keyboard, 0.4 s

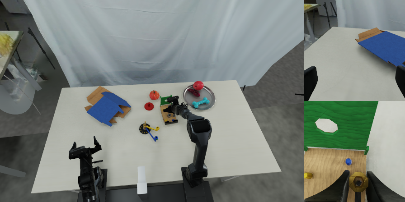R 177 1010 619, -13 81 57, 97 -1 23, 20. L -353 884 310, -33 25 91, 94 2 33, 100. Camera 1054, 2 83 56, 100 -3 0

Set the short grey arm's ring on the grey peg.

R> x4
